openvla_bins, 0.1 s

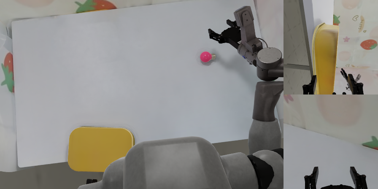R 285 -245 1007, -38 -60 71, 89 -46 9, 70. L -177 314 984, 7 -95 30, -7 -31 -95, 70. Camera 1080, 0 -18 -98

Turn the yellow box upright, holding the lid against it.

128 128 128 128 128 128 255 132 129 131 128 127 129 255
